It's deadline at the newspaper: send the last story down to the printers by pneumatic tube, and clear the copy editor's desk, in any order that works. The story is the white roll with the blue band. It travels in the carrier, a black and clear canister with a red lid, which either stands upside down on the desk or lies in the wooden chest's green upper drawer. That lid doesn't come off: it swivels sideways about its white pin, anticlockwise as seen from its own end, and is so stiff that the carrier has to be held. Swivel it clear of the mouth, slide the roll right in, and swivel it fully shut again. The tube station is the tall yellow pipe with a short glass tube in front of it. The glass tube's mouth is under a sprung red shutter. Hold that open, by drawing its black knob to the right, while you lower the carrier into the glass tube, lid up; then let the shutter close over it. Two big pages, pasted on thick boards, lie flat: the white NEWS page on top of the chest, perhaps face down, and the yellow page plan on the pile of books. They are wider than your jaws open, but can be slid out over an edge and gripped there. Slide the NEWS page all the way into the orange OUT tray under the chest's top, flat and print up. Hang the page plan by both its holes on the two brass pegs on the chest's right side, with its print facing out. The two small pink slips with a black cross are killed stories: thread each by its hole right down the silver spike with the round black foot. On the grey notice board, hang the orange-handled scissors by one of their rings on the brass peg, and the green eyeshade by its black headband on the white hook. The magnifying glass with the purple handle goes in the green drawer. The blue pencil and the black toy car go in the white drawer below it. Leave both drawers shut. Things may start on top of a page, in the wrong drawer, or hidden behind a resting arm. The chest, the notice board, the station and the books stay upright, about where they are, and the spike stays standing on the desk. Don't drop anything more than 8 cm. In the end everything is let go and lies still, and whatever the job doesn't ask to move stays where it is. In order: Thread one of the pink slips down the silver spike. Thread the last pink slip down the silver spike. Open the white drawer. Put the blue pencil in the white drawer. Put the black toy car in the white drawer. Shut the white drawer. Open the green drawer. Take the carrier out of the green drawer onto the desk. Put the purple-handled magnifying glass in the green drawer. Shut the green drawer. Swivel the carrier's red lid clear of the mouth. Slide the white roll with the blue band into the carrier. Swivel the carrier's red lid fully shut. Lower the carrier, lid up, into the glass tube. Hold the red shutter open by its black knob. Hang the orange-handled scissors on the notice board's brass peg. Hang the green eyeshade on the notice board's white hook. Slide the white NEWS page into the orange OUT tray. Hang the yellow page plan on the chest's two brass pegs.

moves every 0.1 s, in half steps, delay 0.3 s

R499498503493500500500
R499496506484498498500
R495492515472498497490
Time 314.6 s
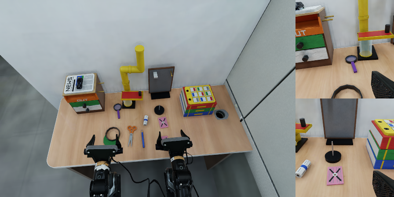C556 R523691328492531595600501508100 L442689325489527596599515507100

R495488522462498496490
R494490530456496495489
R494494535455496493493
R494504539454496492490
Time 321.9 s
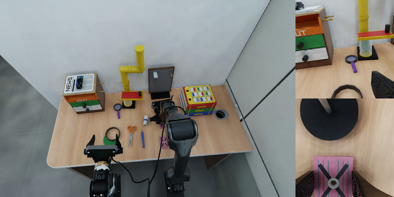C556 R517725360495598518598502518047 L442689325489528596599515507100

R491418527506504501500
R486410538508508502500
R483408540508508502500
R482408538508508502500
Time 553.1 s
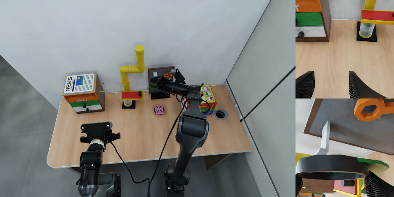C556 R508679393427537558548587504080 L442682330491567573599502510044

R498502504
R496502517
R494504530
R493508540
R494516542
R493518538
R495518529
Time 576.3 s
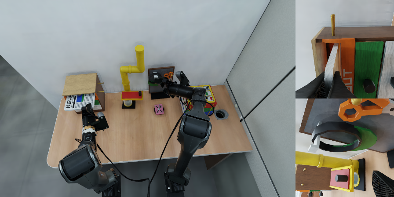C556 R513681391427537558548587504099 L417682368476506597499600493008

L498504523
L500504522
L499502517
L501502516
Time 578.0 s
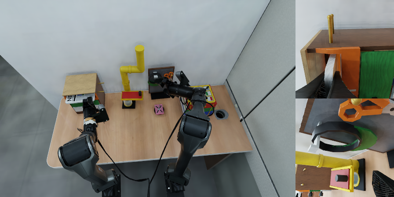C556 R513681391427537558548587504099 L417682376476506597498600494008

L500508500
L499510498501500497492
L499506498502500499523
L499504498502500499527
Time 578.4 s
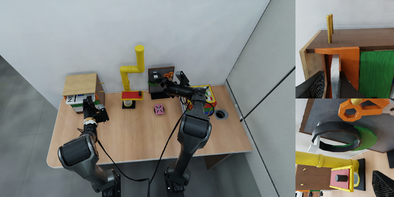C556 R513681391427537558548587504099 L417683376476506597497600493021

L499504498501500497517
L499508498
L498508497
L499508498
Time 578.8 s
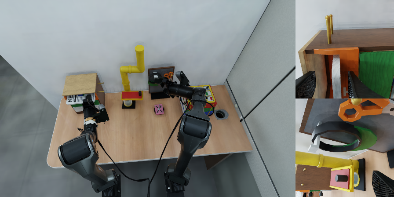C556 R513681391427537558548587504099 L417682376476505597497600494044

L499506498
L501506487
L504504476
L509506456
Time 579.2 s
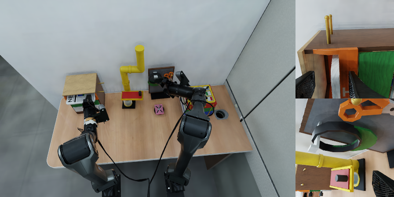C556 R513681391427537558548587504099 L417683377476506597498600494044

L512502442
L503500446490500499486
L489500454481500496486
L469506470467498493473
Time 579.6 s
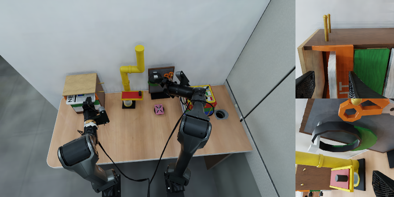C556 R513681391427537558548587504099 L417684371475506597499600493044

L456514481456496491479
L448510486451496491480
L444508487451494491489
L451506487459494491500
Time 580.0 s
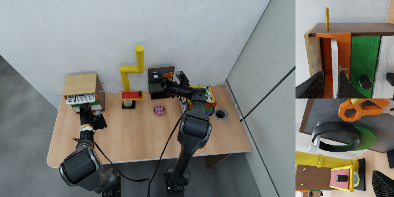C556 R513681391427537558548587504099 L413684366475520595502598480011

L458506487465494494500
L474502489480496499500
L485500491491496501500
L490498499
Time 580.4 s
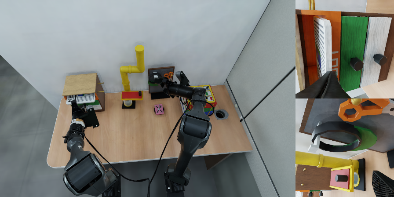C556 R513681391427537558548587504099 L406685365476542587508591458000

L488496508
L487494520
L489496531
L492498524
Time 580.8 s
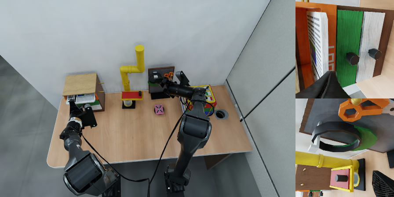C556 R513681391427537558548587504099 L404685365476545586509589455000

L491500523
L493500522
L492498524
L494498516
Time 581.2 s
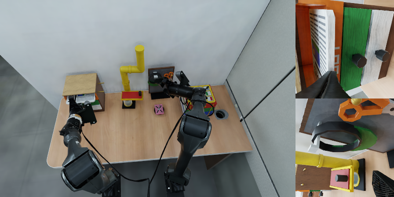C556 R513681391427537558548587504099 L404685369475545586509589456000

L494498513
L494500513
L495500518
L494500513
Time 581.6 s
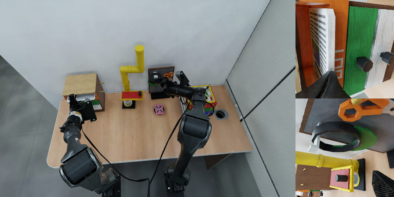C556 R513681391427537558548587504099 L403685372475545586509589456000

L493500512
L495500510
L495498508
L496498505
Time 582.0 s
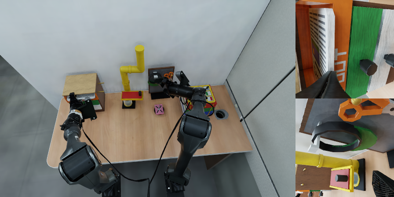C556 R513681391427537558548587504099 L403685374475545586509589456000

L497500502
hold
hold
hold
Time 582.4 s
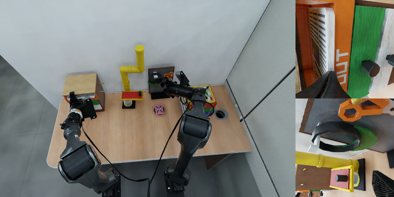C556 R513681391427537558548587504099 L403685375475545586509589456000

hold
hold
hold
hold
hold
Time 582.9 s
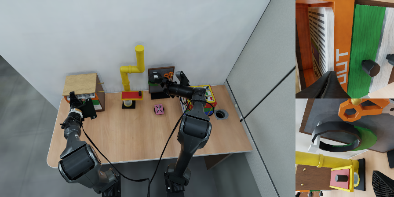C556 R513681391427537558548587504099 L402685375474546585509589455000

L500496500
L498494501
L500494500
L500492500499500498500
L500496500
L499496503
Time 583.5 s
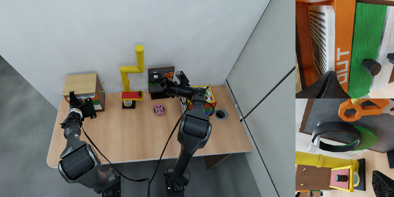C556 R513681391427537558548587504099 L402684375474546585509589455000

L500498507
L499498510
L500500512
L500502514
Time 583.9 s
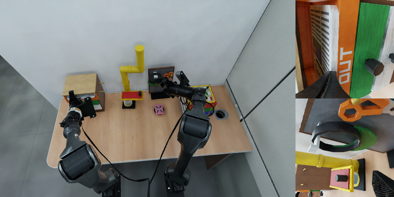C556 R513681391427537558548587504099 L402683376474546585509589455000

L500502512
L501504509
L500506504
L501506502
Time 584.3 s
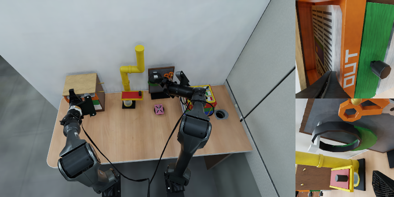C556 R513681391427537558548587504099 L402683378474546585509589455000

L500508500
L502508499
L502508499
L501506497
